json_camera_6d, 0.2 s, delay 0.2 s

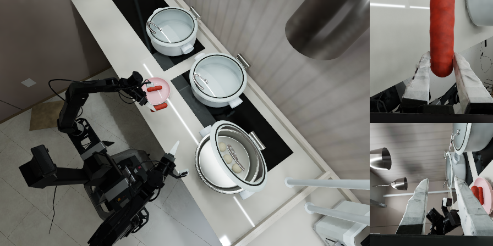R -30 92 759, 48 -82 31, -9 31 95, 35. L -169 -78 957, 69 58 44, 29 35 -89, 27. Camera 1009, 0 -31 -95
{"right": {"position": [-0.030, 0.092, 0.759], "rotation": [0.871, 0.485, -0.072, -0.092, 0.307, 0.947], "gripper": 0.035}, "left": {"position": [-0.169, -0.078, 0.957], "rotation": [0.668, -0.741, -0.074, 0.285, 0.347, -0.893], "gripper": 0.027}}

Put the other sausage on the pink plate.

{"right": {"position": [0.010, 0.112, 0.707], "rotation": [0.790, 0.597, -0.144, -0.059, 0.307, 0.950], "gripper": 0.034}, "left": {"position": [-0.182, -0.109, 0.982], "rotation": [0.721, -0.661, -0.209, 0.292, 0.563, -0.773], "gripper": 0.015}}
